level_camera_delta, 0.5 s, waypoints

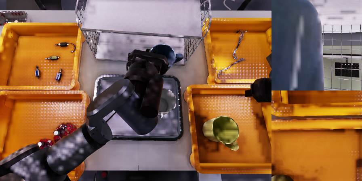R 378 446 121, -2 99 13, 100 2 -3, 45. L 52 444 263, 25 50 83, -96 5 26, 10. Camera 602, 0 96 28, 100 0 0

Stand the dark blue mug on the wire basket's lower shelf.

L512527548500500500490
